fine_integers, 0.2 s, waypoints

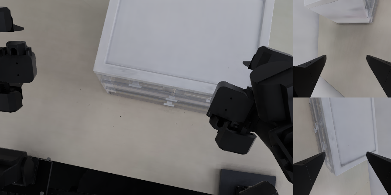R 224 -169 284, 56 21 -80, 83 -21 53, 86. L 241 258 264, 54 -15 -83, -84 -10 -53, 86. Camera 68 -18 869, 19 3 -98, 14 -99 0
22412,-16881,28365,21084,18218,8674,8600,24063,25783,26373,-20070,19019,-7449,8600

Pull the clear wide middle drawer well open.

21380,-15819,28057,20079,19150,8244,8600,23175,25564,26020,-18784,20270,-7211,8600
